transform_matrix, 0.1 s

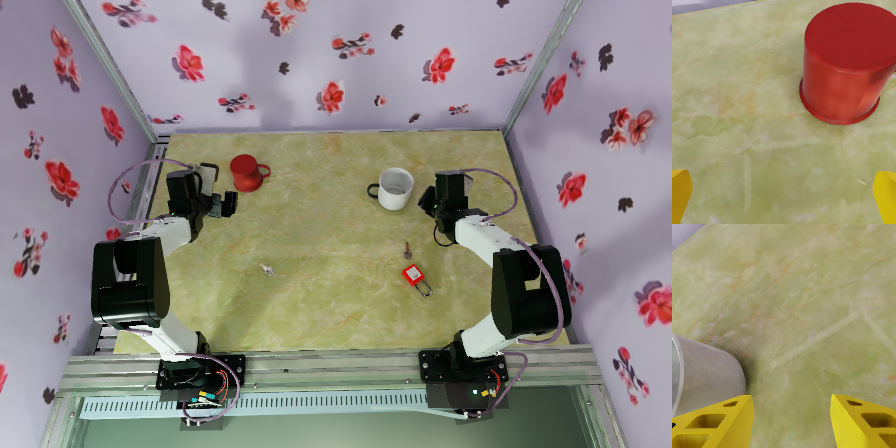R 405 -285 90, 71 -9 -70, -43 -85 -32, 40. L 444 317 93, 79 -4 -61, -13 -99 -10, 94. Camera -162 -8 947, 51 -1 -86, -2 -100 0
right matrix: 0.565 -0.426 0.707 0.405 -0.522 -0.848 -0.094 -0.285 0.639 -0.316 -0.701 0.090; gripper: 0.040
left matrix: 0.593 -0.135 0.794 0.444 -0.164 -0.985 -0.045 0.317 0.788 -0.103 -0.607 0.093; gripper: 0.094

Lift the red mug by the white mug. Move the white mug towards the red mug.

right matrix: 0.553 -0.684 0.476 0.395 -0.769 -0.639 -0.025 -0.248 0.321 -0.352 -0.879 0.096
left matrix: 0.679 -0.391 0.622 0.461 -0.323 -0.919 -0.226 0.294 0.660 -0.047 -0.750 0.091
